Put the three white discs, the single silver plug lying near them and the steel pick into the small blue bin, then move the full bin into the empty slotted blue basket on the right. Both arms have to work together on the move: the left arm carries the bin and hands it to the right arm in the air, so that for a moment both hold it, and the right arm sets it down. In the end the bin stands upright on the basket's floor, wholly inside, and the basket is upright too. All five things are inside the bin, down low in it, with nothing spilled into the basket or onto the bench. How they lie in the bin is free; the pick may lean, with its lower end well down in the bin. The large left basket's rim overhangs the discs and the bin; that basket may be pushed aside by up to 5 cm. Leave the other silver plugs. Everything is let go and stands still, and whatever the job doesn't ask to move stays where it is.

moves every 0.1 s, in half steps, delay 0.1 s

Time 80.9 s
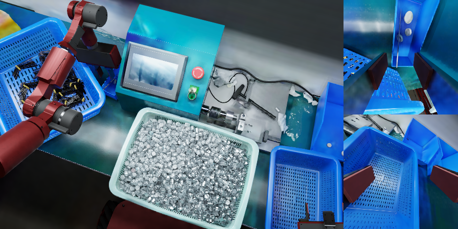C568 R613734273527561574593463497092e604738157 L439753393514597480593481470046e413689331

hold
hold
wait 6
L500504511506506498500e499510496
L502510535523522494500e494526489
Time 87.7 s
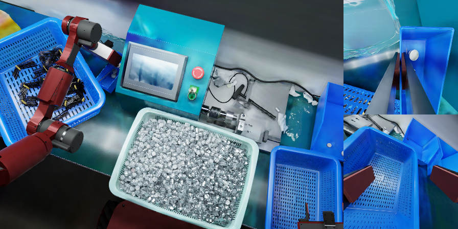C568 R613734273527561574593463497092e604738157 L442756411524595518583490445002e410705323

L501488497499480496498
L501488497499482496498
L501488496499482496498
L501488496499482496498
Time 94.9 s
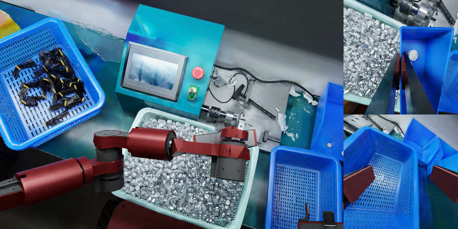C568 R613734273527561574593463497092e604738157 L536724317504598521600494508002e461683304

hold
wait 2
R485500505501500504500e492506513
R444496522500500513500e472520548
R394486542502498523500e449534596
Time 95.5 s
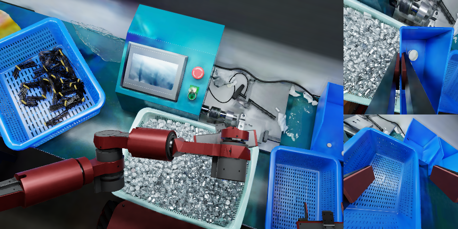C568 R611735274525562574594466497092e602739161 L536725317504598521600494508002e461683303

R350466555504494530500e428536631
R322444554505492532500e412526658
R312426545506488530500e405508669
R320414531507486525500e408488662
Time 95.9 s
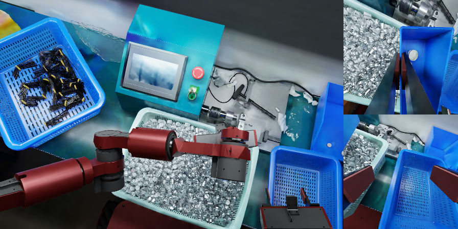C568 R578726284508564576599487500092e587744188 L536725317504598521600494508002e461683303

R344416515505486520500e415474644
R382432503504488511500e432470609
R429456497505492507500e459478565
R474482499e485492522
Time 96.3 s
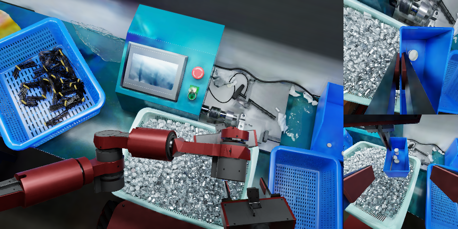C568 R548711286493562578600499509092e571741214 L536725317504598521600494508002e461683303

R496496499
hold
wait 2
R499516515494500500500e497498503
R496554548480502498500e494498506
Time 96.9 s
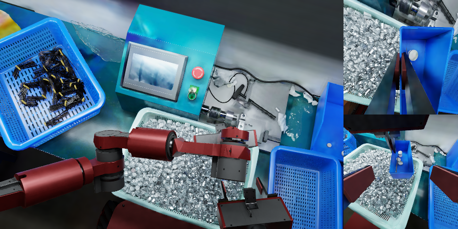C568 R546712287492563577600500510092e570740217 L536725317504598521600494508002e461683303

R492586567471504497500e492498507
R495574551478502497500e495498504
R498532520490500497500e499500503
R499506503
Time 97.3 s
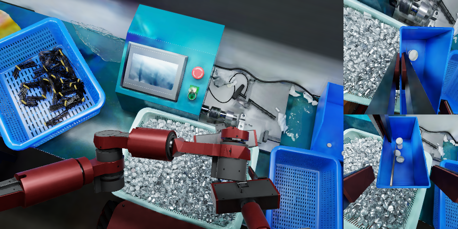C568 R545725297495574567600500508092e569740217 L536725317504598521600494508002e461683303

hold
hold
hold
R500500500500500500460
R500500500500500500460
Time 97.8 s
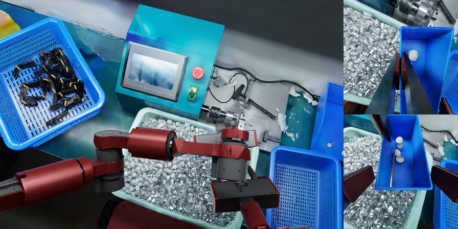C568 R545725297495574567600500508080e569739218 L536725317504598521600494508002e461683303

R500500500500500500484
R500500500500500500486
R500500500500500500486
R500500500500500500486
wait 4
L500500500500500500518
L500500500500500500518
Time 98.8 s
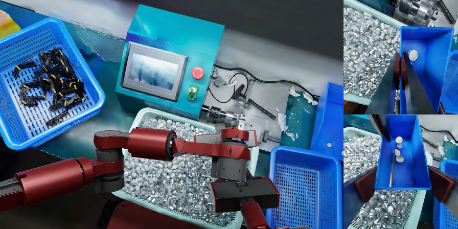C568 R545725297495574567600499508066e569739218 L536725317504598521600494508014e461683303

L500500500500500500505
hold
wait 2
L500488500
L500476500
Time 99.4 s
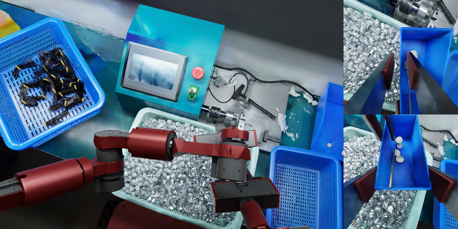C568 R545725297495574567600499508066e569739218 L536725317504598521600494508020e461683303

L500472500e515500478
L500478500e517508471
L503480497
L501476497
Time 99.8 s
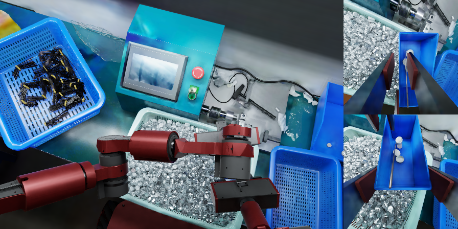C568 R545725297495574567600499508066e569739218 L536719317504598521599494508020e463683300

L500472500
L500480500e514498480
L500492500e512506479
hold
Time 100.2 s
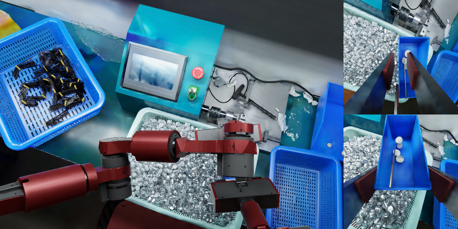C568 R545725297495574567600499508066e569739218 L536714317505598522599494508020e465681299

hold
hold
R517502500501504502490e500504489
R561510498504510505490e501514460
R615520489506518506490e501524423
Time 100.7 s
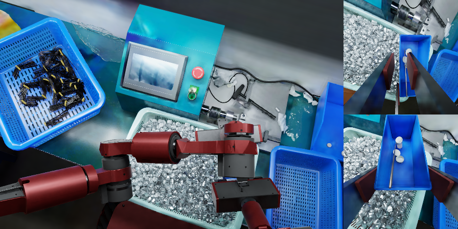C568 R548725297495574568600500507066e569740215 L536714317505598521599494508020e465682298

R660532471505526502490e502524404
R681536453505532496490e505520399
R663532445503528490490e506514409
R603522455501518491490e504506439
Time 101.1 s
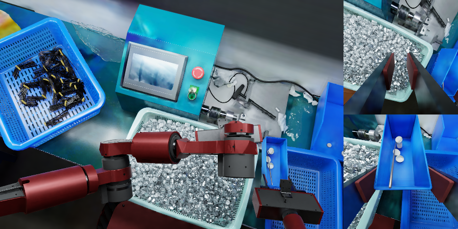C568 R582731290509570571599500487066e569745197 L536714317505598521599494508020e465682298

R541510479499508498490e501502474
R507502495
hold
hold
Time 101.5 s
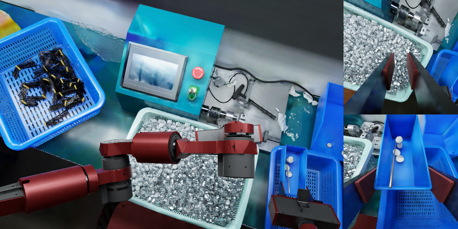C568 R591733286515570570598497482066e569745189 L536714317505598521599494508020e465682298

hold
R506514498e496502482
R522556484497498503490e482502443
R541600465493498505490e468500403
R552622443491504505490e464492385
R553616433493506505490e466486391
